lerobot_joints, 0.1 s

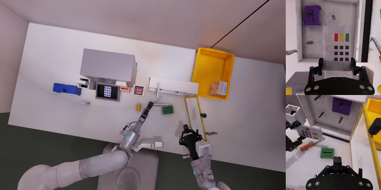R joints 45 69 -46 -115 91 41 -24, 525 -235 168, 77 28 -58, 34 -94 0, 0. L joints -56 18 88 -84 15 45 13, 592 -78 112, 92 -38 -9, -11 -3 -99, 56. Camera 605 -44 812, 5 1 -100, 14 -99 0
{"right_j1.pos": 45.5, "right_j2.pos": 68.8, "right_j3.pos": -46.5, "right_j4.pos": -115.1, "right_j5.pos": 90.7, "right_j6.pos": 40.5, "right_j7.pos": -24.4, "right_grip.pos": 0, "left_j1.pos": -56.1, "left_j2.pos": 17.7, "left_j3.pos": 87.6, "left_j4.pos": -84.4, "left_j5.pos": 15.4, "left_j6.pos": 44.7, "left_j7.pos": 12.5, "left_grip.pos": 81}

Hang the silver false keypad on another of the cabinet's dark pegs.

{"right_j1.pos": 45.7, "right_j2.pos": 69.0, "right_j3.pos": -46.3, "right_j4.pos": -115.1, "right_j5.pos": 90.7, "right_j6.pos": 40.5, "right_j7.pos": -24.4, "right_grip.pos": 0, "left_j1.pos": -56.2, "left_j2.pos": 14.5, "left_j3.pos": 87.1, "left_j4.pos": -76.9, "left_j5.pos": 15.6, "left_j6.pos": 40.7, "left_j7.pos": 14.2, "left_grip.pos": 66}
